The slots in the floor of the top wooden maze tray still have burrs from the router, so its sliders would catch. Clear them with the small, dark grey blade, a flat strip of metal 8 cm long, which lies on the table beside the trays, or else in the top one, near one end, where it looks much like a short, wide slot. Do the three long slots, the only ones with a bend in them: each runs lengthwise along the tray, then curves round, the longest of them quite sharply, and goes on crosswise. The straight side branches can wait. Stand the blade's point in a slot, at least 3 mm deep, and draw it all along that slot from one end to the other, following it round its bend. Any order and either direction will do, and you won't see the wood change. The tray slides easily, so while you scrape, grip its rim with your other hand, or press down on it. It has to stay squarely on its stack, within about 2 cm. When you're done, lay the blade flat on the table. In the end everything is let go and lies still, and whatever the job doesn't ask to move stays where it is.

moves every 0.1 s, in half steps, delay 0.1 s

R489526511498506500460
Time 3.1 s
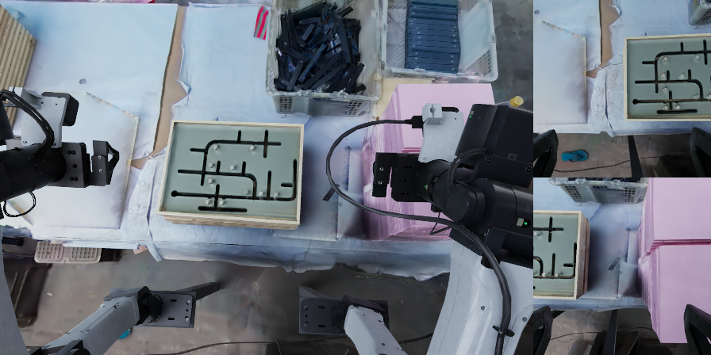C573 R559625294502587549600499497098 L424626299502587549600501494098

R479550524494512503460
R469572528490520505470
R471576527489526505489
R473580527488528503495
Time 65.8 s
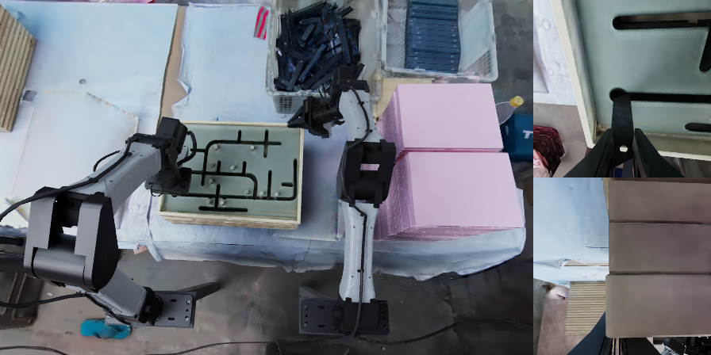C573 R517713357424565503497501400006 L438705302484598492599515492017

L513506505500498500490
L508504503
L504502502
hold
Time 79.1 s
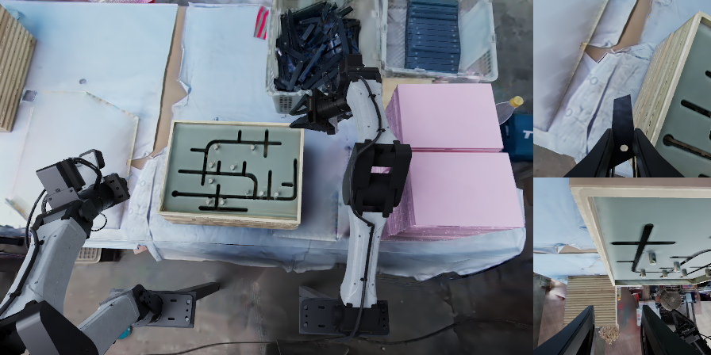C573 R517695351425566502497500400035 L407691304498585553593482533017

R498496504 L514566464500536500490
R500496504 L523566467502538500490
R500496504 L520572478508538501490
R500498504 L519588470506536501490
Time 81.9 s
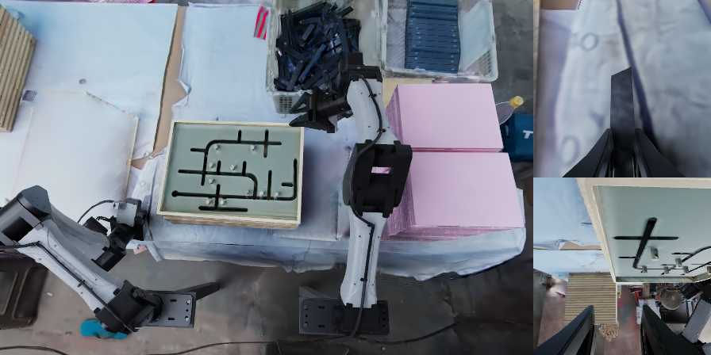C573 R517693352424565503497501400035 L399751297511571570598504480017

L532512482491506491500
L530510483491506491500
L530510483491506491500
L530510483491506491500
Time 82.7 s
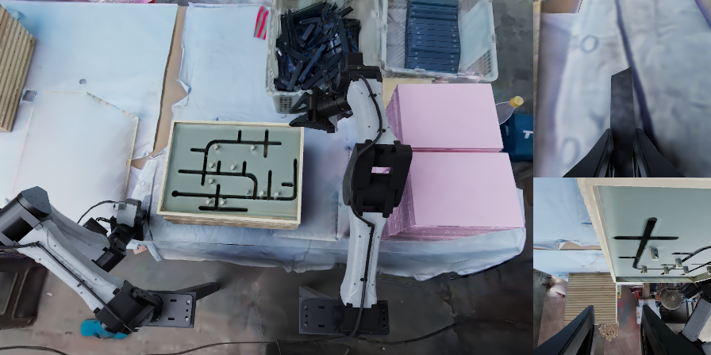C573 R517693352424565503497501400035 L399751297512570571598505479017

L530510483491504491517
L534512480491504491510
L530510481491504491500
L530510481491504491500
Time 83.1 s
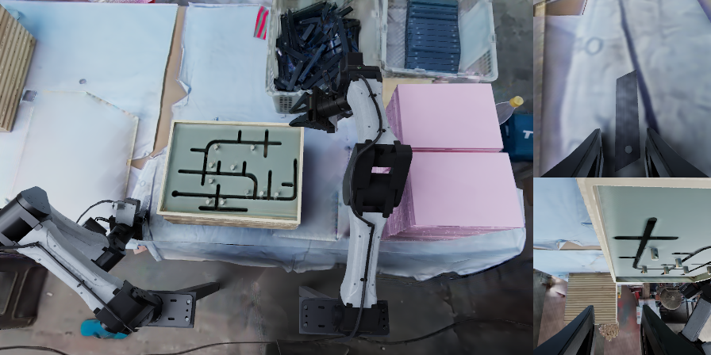C573 R517693352424565503497501400035 L398751297511569571598505480034

L530510481491504491500
L529488469491504491500
L526464457491504491500
L523434449491504493500
L506406461
L494382479509506507500
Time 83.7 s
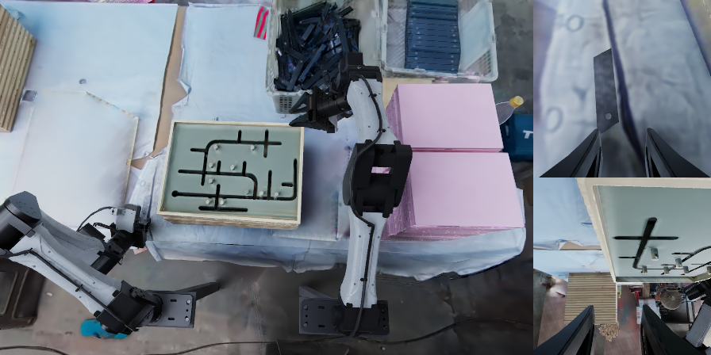C573 R517693352424565503497501400035 L401747290515574565598497481034

L498376478511508505500
L507410489510510503500
L508446503513510505500
L521476504510510499500
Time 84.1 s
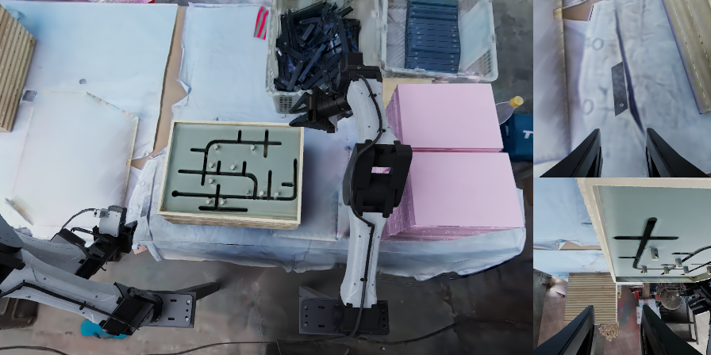C573 R517693352424565503497501400035 L397732286512574566598501480034

L526482499508508495500
L526482499507506493500
L526482499507506493500
L518484502506504495500
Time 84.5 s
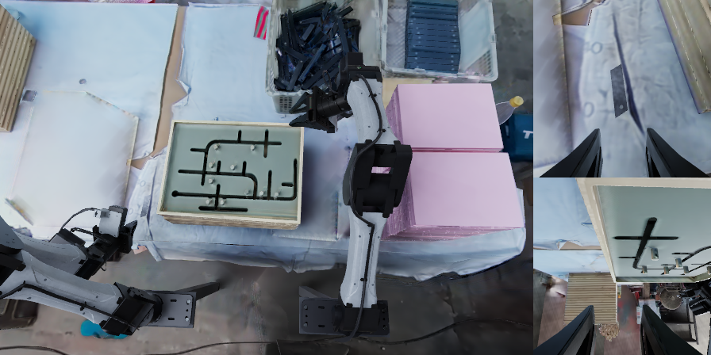C573 R517693352424565503497501400035 L399732286514574566598501479034

L509488505506502497500
L504494504
L504498502
hold
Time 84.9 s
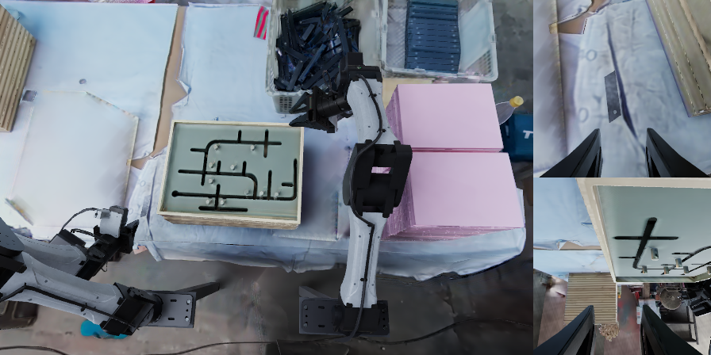C573 R517693352424565503497501400035 L400730286516572568597500477034

hold
hold
hold
hold
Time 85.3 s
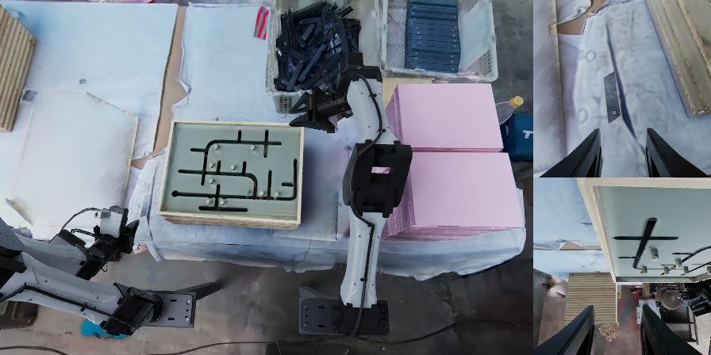C573 R517693352424565503497501400035 L401730286516572568597500477034

hold
hold
hold
hold
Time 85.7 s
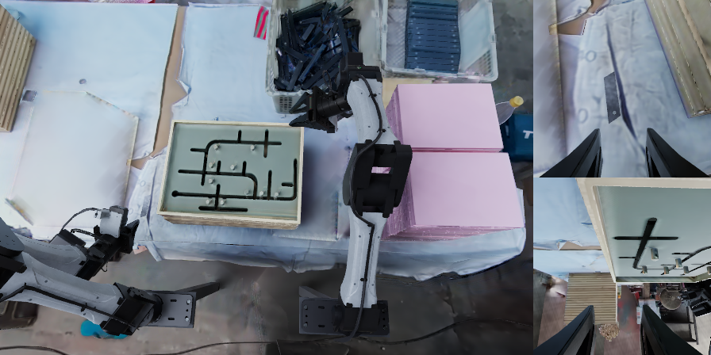C573 R517693352424565503497501400035 L401730286516572568597500477034

hold
hold
hold
hold
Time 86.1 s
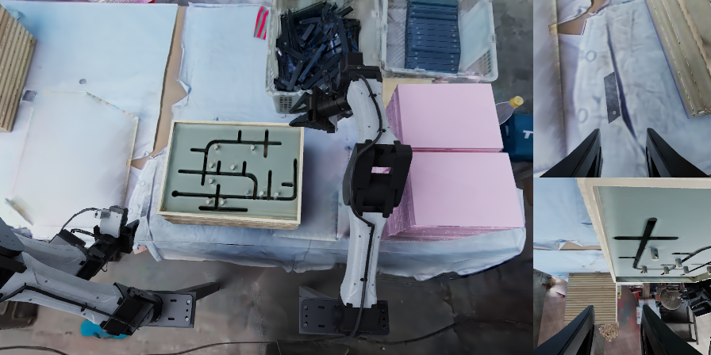C573 R517693352424565503497501400035 L401730286516572568597499477034

done
